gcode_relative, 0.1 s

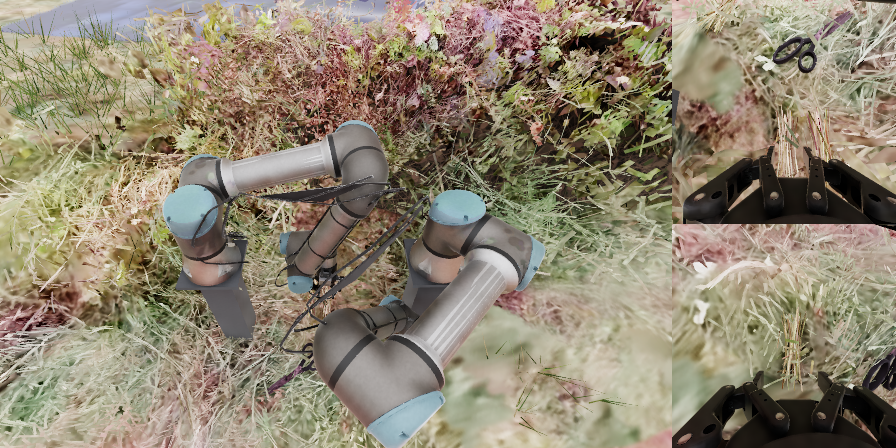R -233 -183 309, 15 14 -98, 33 93 18, 87. L 114 2 308, -21 2 -98, 8 100 0, 50. Camera -554 -6 1437, 68 -3 -74, -2 -100 1

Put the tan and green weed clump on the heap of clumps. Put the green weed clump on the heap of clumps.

T1 G91 G1 X0.0 Y0.0 Z0.0 A0.0 B0.0 C0.0 S87.3
T2 G91 G1 X2.8 Y0.8 Z23.1 A0.0 B-0.7 C0.0 S55.0
